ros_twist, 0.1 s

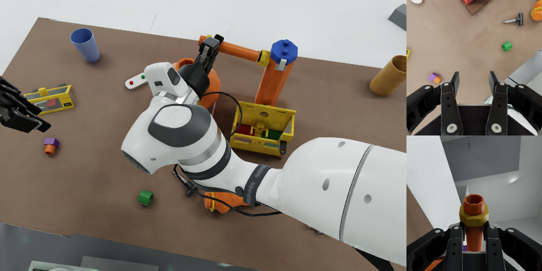R 616 57 310, 96 -27 -3, -2 -18 98, 27. L 348 382 301, 12 -24 -97, -64 -76 11, 50. Camera 140 4 763, 45 8 -89, 19 -98 1

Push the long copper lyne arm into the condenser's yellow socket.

right_twist: {linear: {x: 0.005, y: -0.022, z: 0.000}, angular: {x: 0.03, y: 0.02, z: 0.00}}
right_gripper: {position: 0.000}
left_twist: {linear: {x: 0.000, y: 0.000, z: 0.000}, angular: {x: 0.00, y: 0.00, z: 0.00}}
left_gripper: {position: 0.050}
